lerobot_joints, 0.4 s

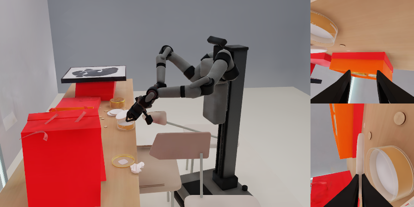R joints 48 161 66 -133 -101 -41 -48, 530 -121 92, 94 2 -35, -35 -1 -94, 4. L joints -58 30 -48 -72 -121 -44 19, 599 94 132, 44 -51 -74, 62 77 -16, 35. Camera 992 1643 804, -32 -88 -34, -94 34 0
{"right_j1.pos": 47.7, "right_j2.pos": 160.5, "right_j3.pos": 65.8, "right_j4.pos": -133.2, "right_j5.pos": -101.3, "right_j6.pos": -41.3, "right_j7.pos": -47.8, "right_grip.pos": 4, "left_j1.pos": -57.6, "left_j2.pos": 29.7, "left_j3.pos": -48.4, "left_j4.pos": -71.8, "left_j5.pos": -121.2, "left_j6.pos": -44.1, "left_j7.pos": 19.1, "left_grip.pos": 39}

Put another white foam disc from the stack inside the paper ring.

{"right_j1.pos": 49.5, "right_j2.pos": 161.4, "right_j3.pos": 69.7, "right_j4.pos": -133.6, "right_j5.pos": -99.8, "right_j6.pos": -43.6, "right_j7.pos": -48.6, "right_grip.pos": 4, "left_j1.pos": -57.6, "left_j2.pos": 29.7, "left_j3.pos": -48.4, "left_j4.pos": -71.8, "left_j5.pos": -121.2, "left_j6.pos": -44.1, "left_j7.pos": 19.1, "left_grip.pos": 40}
